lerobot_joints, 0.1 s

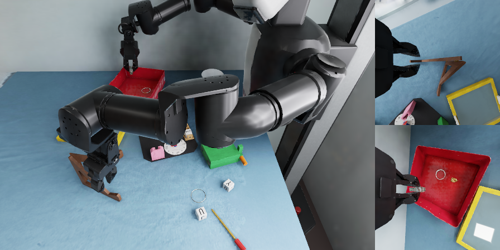R joints -102 -45 113 -75 -2 22 72, 596 -381 103, 15 -23 -96, 98 18 10, 14. L joints 75 142 69 -66 96 68 -7, 573 286 75, 19 -11 -98, -49 -87 0, 24. Camera 315 703 724, -1 -73 -68, -100 1 0
{"right_j1.pos": -102.5, "right_j2.pos": -44.8, "right_j3.pos": 113.1, "right_j4.pos": -75.1, "right_j5.pos": -1.7, "right_j6.pos": 21.5, "right_j7.pos": 72.4, "right_grip.pos": 15, "left_j1.pos": 75.1, "left_j2.pos": 141.5, "left_j3.pos": 69.3, "left_j4.pos": -65.8, "left_j5.pos": 95.7, "left_j6.pos": 68.1, "left_j7.pos": -7.4, "left_grip.pos": 26}

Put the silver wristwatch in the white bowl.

{"right_j1.pos": -103.6, "right_j2.pos": -45.2, "right_j3.pos": 112.8, "right_j4.pos": -76.1, "right_j5.pos": -1.6, "right_j6.pos": 22.0, "right_j7.pos": 72.9, "right_grip.pos": 0, "left_j1.pos": 75.1, "left_j2.pos": 141.5, "left_j3.pos": 69.3, "left_j4.pos": -65.8, "left_j5.pos": 95.7, "left_j6.pos": 68.1, "left_j7.pos": -7.4, "left_grip.pos": 27}
